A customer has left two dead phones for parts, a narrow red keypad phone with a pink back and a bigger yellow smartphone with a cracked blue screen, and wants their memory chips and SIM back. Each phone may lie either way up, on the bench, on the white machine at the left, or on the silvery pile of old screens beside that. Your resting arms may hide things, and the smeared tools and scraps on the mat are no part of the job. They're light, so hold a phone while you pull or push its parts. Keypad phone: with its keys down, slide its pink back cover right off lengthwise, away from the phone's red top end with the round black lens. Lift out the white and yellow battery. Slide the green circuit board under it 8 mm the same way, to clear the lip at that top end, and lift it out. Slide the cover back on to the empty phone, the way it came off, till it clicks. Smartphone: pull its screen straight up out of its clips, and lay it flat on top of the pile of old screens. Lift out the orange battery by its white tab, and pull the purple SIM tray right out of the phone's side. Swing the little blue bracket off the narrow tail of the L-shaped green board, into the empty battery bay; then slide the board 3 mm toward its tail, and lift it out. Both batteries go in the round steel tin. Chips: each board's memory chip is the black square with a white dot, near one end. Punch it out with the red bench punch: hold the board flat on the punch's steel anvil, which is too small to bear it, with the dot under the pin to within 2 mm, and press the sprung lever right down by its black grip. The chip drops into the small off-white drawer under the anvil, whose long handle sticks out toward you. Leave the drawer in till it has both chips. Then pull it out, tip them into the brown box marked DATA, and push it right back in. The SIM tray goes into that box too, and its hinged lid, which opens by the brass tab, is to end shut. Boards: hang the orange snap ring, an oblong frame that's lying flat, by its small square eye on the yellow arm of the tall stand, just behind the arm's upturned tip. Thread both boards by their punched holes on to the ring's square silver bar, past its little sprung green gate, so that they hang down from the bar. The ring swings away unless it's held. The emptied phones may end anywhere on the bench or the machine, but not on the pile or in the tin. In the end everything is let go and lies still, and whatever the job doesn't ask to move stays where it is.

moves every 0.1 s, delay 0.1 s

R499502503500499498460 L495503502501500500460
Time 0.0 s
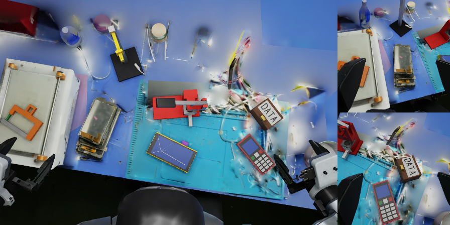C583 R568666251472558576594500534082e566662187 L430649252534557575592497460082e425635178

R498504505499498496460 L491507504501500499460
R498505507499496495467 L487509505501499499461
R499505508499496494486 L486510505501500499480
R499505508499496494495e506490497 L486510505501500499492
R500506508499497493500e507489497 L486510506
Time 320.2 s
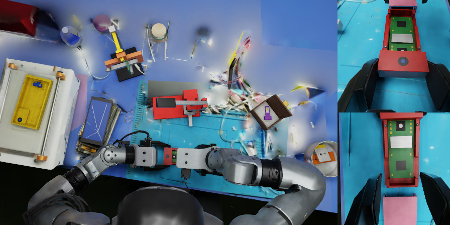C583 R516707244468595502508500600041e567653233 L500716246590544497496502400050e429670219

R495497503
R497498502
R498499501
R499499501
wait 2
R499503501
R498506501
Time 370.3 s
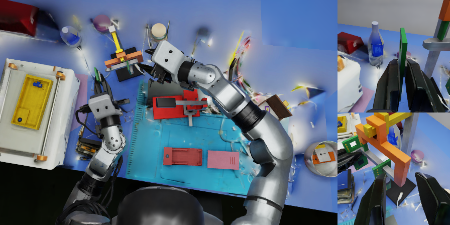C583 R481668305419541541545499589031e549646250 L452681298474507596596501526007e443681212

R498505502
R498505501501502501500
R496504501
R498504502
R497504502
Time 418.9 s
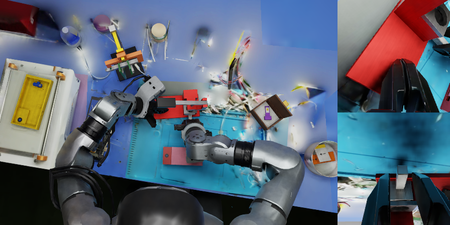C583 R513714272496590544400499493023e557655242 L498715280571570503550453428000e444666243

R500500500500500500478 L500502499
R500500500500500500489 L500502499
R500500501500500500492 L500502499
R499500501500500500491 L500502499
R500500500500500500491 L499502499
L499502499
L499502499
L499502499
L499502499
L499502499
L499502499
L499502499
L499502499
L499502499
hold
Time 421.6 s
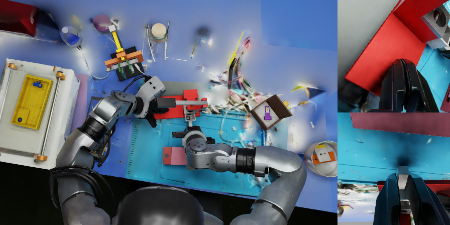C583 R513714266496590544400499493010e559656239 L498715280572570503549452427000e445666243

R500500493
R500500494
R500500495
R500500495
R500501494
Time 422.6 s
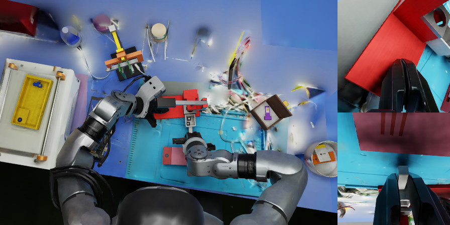C583 R513714262495590544400498493010e560657238 L498715280572570503549452427000e445666243

R501500494
R500500494
R500500496
R500501498
R500501498
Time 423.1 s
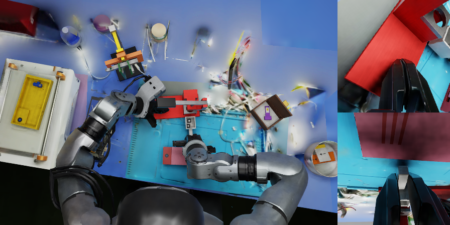C583 R513714261496589545400498493010e560658237 L498715280572570503549452427000e445666243

R500501498
R500501498
R500501498
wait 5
R501490497499501501491
R502480495
R506480494496507504491
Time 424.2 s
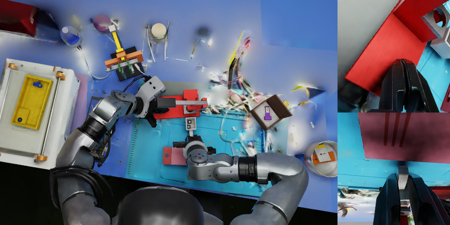C583 R514712260496590544400499493010e561657237 L498715280572570503549452427000e445666243

R508485495494512506491
R510491496494513506491
R511492497493514507491
R512492498492516507491
R509494499494513506491
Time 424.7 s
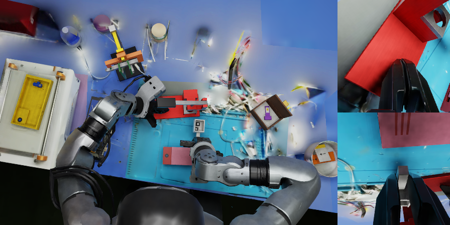C583 R519707258497593537401491513010e566653234 L498715280572570503549452427000e445666243

R508493500493514507491
R511493502493516507491
R509494502494513505491
R507494503494514506491
R509493505493516507491
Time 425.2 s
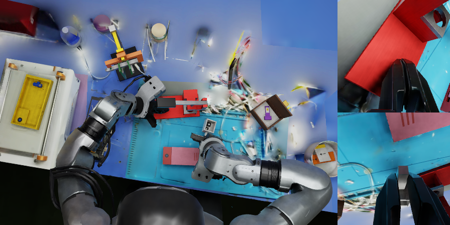C583 R523705258495595530406485532010e569650232 L498715280572570503549452427000e445666243

R509494504495513505491
R508495506495514505491
R509494507494516505491
R510495507495514504491
R511495509495515505491
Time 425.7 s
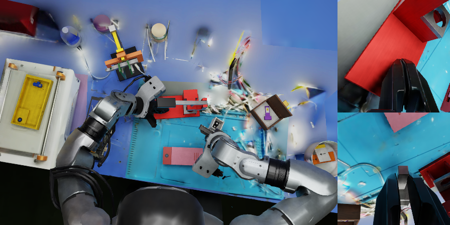C583 R527703260494597523417483553010e571647230 L498715280572570503549452427000e445666243

R511495510495517505491
R510495510496515504491
R509494511496515505491
R511494512495517505491
R511494512496516504491
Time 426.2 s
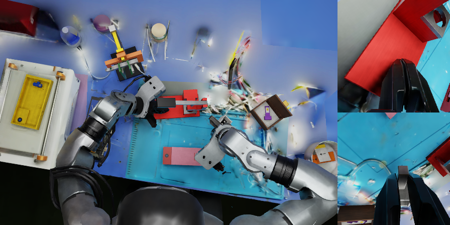C583 R530701262492598518429482568010e572646229 L498715280572570503549452427000e445666243

R510494512496516505491
R512494513496517505491
R511494513496516504491
R511494514497516505491
R512493514496517505491
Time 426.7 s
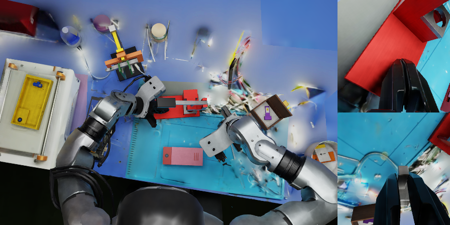C583 R535700267489599513448484584010e573644229 L498715280572570503549452427000e445666243

R511493514497516505491
R512493514497516505491
R512492515497517505491
R512493515497516505491
R513493515497516505491
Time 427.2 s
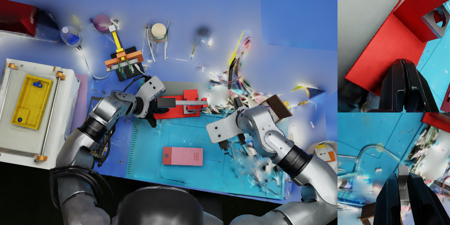C583 R540699271485599509469487594010e573644229 L498715280572570503549452427000e445666243

R512492515497516506491
R511492515498515506491
R510492514498515506491
R511492514499514506491
R510492513499514506491
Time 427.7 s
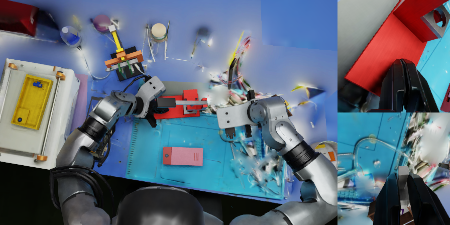C583 R545698274481598507489491599010e573644229 L498715280572570503549452427000e445666243

R509492512499512505491
R508493510499511505491e500493503
R508493510499510505491e500493503
R509494509499509504491
R508496508499508504491
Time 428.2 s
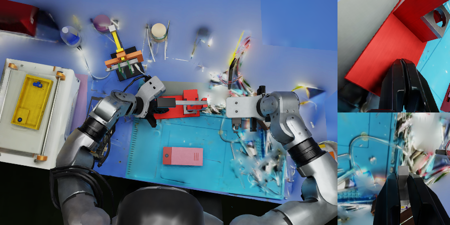C583 R548697277477597507503494600010e573643230 L498715280572570503549452427000e445666243

R507494508500508504491
R505494508500507504491
R504493508501506503491
R505494507501505503491
R504493507501505503491
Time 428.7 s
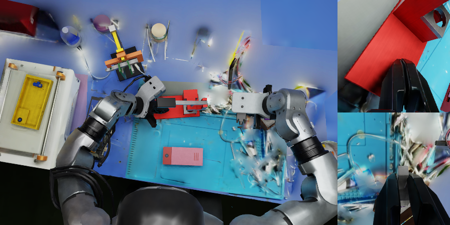C583 R551697278474596506512497599010e573643230 L498715280572570503549452427000e445666243

R505493508501506503491
R505493507501506503491
R504493508501506503491
R504493507501506504491
R505493507501506503491
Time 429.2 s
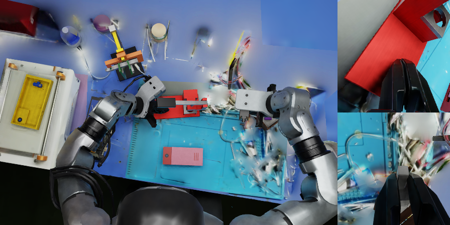C583 R552697278473596506518499598010e573643230 L498715280572570503549452427000e445666243

R505493508501505504491
R506494507501505503491
R505493507501505503491e500493502
R504493507501505503491e500492502
R504494506501504502491
